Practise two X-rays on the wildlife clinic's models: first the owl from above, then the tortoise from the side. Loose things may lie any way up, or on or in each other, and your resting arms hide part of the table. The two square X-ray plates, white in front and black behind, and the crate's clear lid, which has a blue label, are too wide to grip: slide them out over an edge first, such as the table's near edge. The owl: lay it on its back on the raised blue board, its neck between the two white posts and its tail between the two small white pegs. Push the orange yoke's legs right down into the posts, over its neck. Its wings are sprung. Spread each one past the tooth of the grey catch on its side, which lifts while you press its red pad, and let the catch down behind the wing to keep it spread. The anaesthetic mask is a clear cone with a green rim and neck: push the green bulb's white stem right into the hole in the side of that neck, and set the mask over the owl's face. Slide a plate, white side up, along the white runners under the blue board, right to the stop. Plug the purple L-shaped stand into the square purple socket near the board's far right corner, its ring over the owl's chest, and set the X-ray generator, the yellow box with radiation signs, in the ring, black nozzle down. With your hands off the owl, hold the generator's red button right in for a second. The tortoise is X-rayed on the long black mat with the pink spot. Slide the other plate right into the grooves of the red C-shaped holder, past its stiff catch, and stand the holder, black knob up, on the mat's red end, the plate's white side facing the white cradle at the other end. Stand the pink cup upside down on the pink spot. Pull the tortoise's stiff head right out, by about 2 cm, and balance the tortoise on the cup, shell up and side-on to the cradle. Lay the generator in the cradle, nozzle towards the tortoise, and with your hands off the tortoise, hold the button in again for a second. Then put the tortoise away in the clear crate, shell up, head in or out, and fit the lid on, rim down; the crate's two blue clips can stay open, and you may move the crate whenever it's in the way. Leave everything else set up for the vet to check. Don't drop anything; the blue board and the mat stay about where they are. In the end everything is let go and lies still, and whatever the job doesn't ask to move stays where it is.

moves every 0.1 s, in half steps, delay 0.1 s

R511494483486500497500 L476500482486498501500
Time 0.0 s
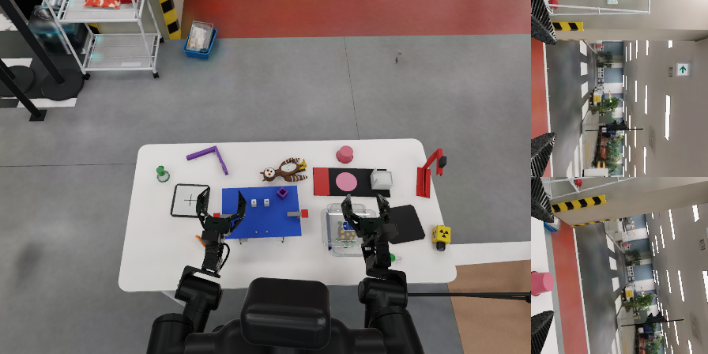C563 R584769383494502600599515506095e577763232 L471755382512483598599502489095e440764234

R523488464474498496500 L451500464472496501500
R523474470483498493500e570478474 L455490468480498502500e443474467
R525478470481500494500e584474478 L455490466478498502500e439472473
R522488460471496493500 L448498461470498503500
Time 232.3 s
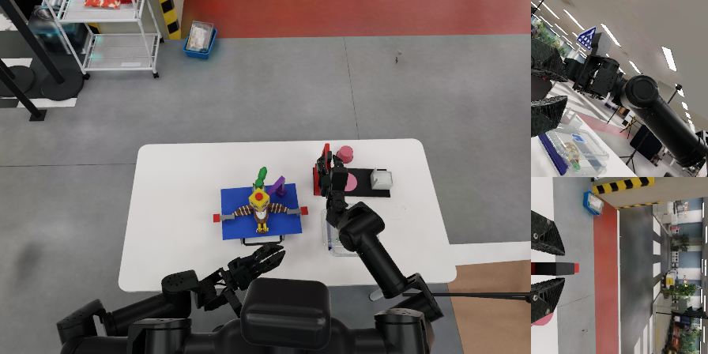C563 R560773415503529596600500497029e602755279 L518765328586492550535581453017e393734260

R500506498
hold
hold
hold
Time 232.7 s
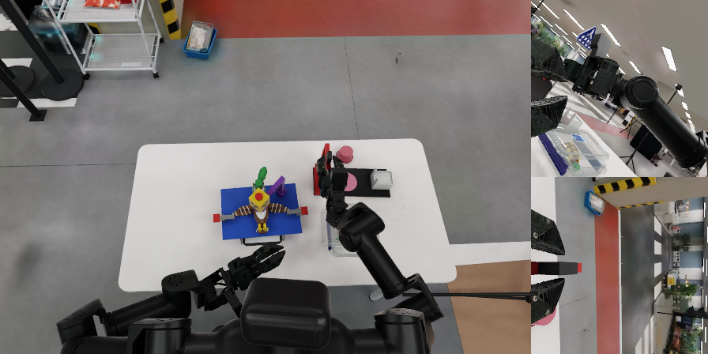C563 R560774415503530595600500497029e602755278 L518765328586492550535581453017e393734260

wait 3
R497486472
R497472446
R502472452
R509454467498500500540
R512432473496500500540
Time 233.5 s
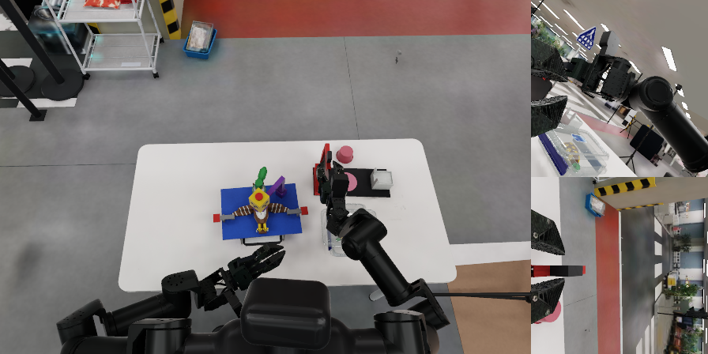C563 R559770406503531595600500497033e605754274 L518765328586492550535581453017e393734260

R537436507496500498537
R557466535492500499519
R570480544490502499508
R570484544490502499500
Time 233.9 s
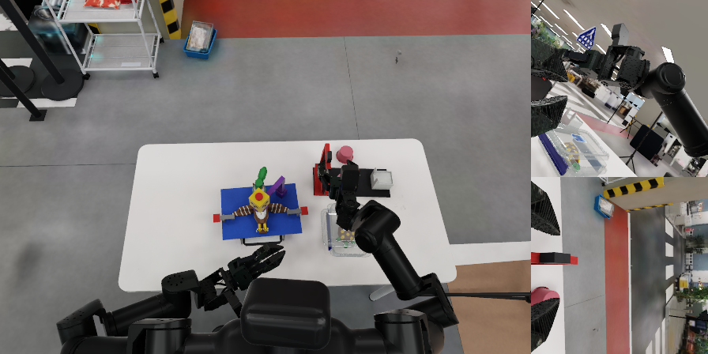C563 R565763408501538593600500498074e609751278 L518765328586492550535581453017e393734260

R570488546490500499500
R570490546490500499500e509474535
R568506544490502499500e505480532
R562522541490502501500
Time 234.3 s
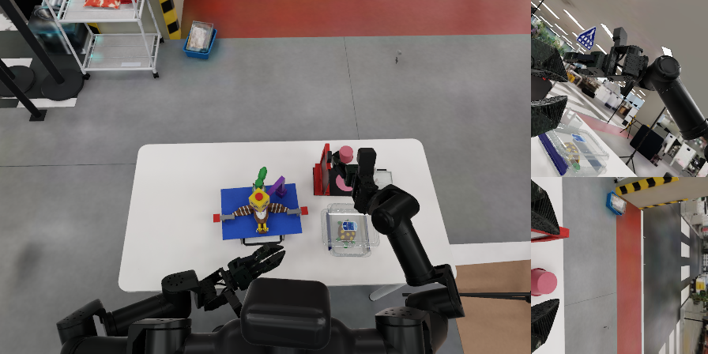C563 R578763416501545589600500499075e612745284 L518765328586492550535581453017e393734260

R551528532490500499500
R534542519
R515558509
R504576500
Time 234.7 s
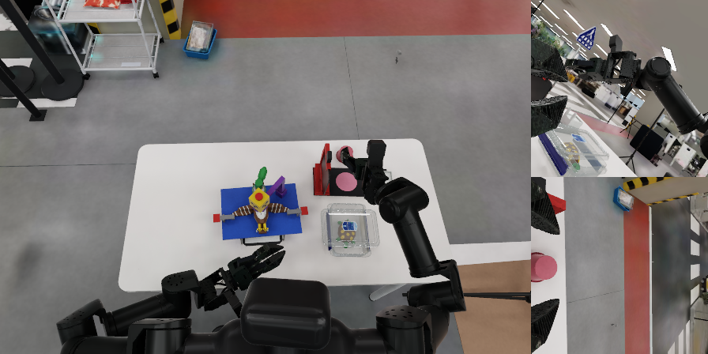C563 R586769421501549587600500499075e613743287 L518765328586492550535581453017e393734260

R500580498
R502578500
R502578498
R502576504
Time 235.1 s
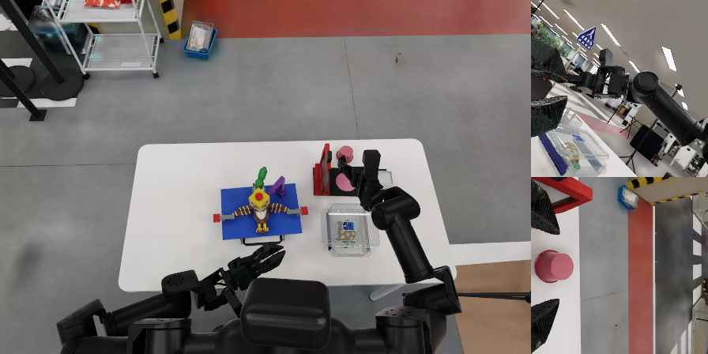C563 R586784421501550587600500499075e610746285 L518765328586492550535581453017e393734260

R501574510
R501568510
R501540508
R502524518
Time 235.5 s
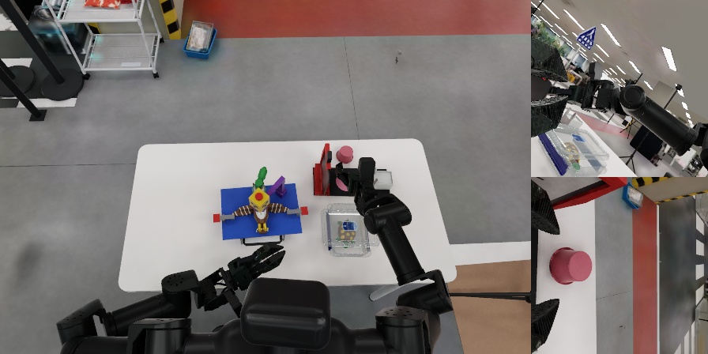C563 R586798423501550586600500499075e606749286 L518765328586492550535581453017e393734260

R501514530
R501514530
R500510526
R502508522
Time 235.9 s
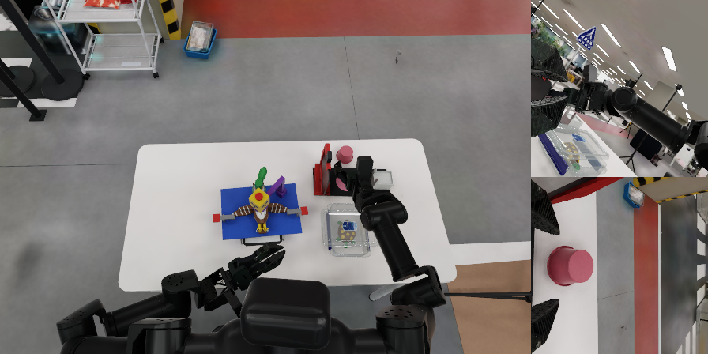C563 R586802427501550586600500499075e603749289 L518765328586492550535581453017e393734260

R500506518
R499506516
R501504514
R501504514
